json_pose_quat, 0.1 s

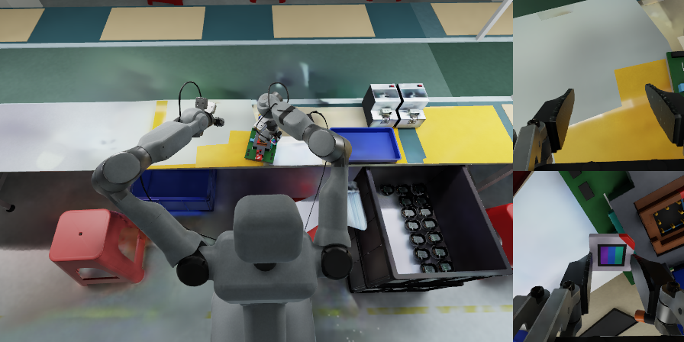R 643 -80 93, 16 -14 -98, 68 74 0, 35. L 668 201 218, 59 -13 -80, -22 -98 0, 60. Camera -160 26 1257, 47 -1 -88, -2 -100 0
{"right": {"position": [0.643, -0.080, 0.093], "rotation": [0.100, 0.362, 0.926, -0.038], "gripper": 0.035}, "left": {"position": [0.668, 0.201, 0.218], "rotation": [0.034, 0.942, -0.106, 0.317], "gripper": 0.060}}

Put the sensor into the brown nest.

{"right": {"position": [0.657, -0.056, 0.095], "rotation": [0.109, 0.290, 0.951, -0.024], "gripper": 0.023}, "left": {"position": [0.668, 0.203, 0.219], "rotation": [0.029, 0.942, -0.107, 0.318]}}
